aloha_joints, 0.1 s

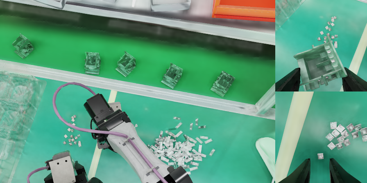R joints 45 131 101 -50 5 24, 348 96 27, 18 6 -98, 34 -94 1, 23. L joints -41 57 21 -31 -46 -59, 220 200 91, 68 37 -63, 48 -88 0, 51. Camera 101 -20 948, 41 8 -91, 19 -98 0
[-0.710, 1.001, 0.374, -0.540, -0.810, -1.034, 0.57, 0.786, 2.293, 1.761, -0.874, 0.084, 0.422, 0.26]

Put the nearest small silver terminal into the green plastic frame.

[-0.710, 1.001, 0.374, -0.540, -0.810, -1.034, 0.51, 0.782, 2.301, 1.749, -0.837, 0.082, 0.418, 0.25]
